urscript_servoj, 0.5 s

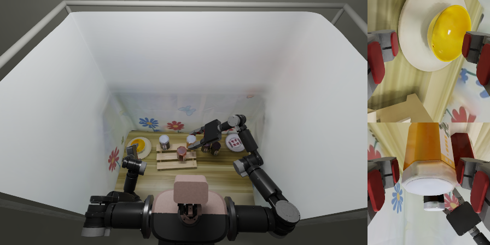R joints -20 109 -105 37 46 -85 -55, 520 -17 205, 4 68 -73, -100 9 3, 99. L joints -98 -107 129 -129 38 118 -118, 475 398 82, 52 12 -84, 82 18 54, 106. Camera -84 18 1314, 57 2 -82, 2 -100 0
servoj([-0.3419, 1.9013, -1.8384, 0.6490, 0.8005, -1.4870, -0.9635]) # right
rq_move(18) # right
servoj([-1.7064, -1.8591, 2.2501, -2.2511, 0.6645, 2.0522, -2.0513]) # left
rq_move(0) # left

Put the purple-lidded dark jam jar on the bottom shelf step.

servoj([-0.4229, 1.8413, -1.8111, 1.0088, 0.7352, -1.7359, -0.7880]) # right
rq_move(0) # right
